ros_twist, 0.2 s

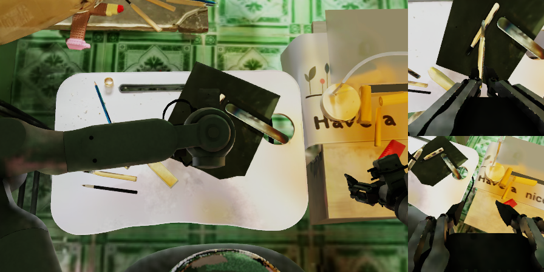R 315 -332 141, 54 21 -82, 35 -94 -1, 69. L 407 -5 58, 18 -1 -98, -5 -100 0, 12. Camera 119 16 1220, 25 -1 -97, -4 -100 0

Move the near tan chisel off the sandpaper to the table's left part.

right_twist: {linear: {x: 0.000, y: 0.000, z: 0.000}, angular: {x: 0.00, y: 0.00, z: 0.00}}
right_gripper: {position: 0.070}
left_twist: {linear: {x: -0.005, y: -0.002, z: -0.009}, angular: {x: 0.01, y: 0.02, z: -0.01}}
left_gripper: {position: 0.000}
